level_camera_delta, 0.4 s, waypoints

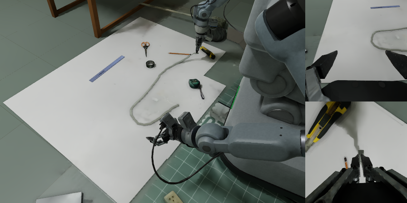R 300 996 1317, -2 100 -2, -13 -3 -99, 6. L 11 836 576, -61 60 52, 65 0 76, 101. Camera 1064, 0 75 66, 100 0 0

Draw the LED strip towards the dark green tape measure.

R517509460496525500494
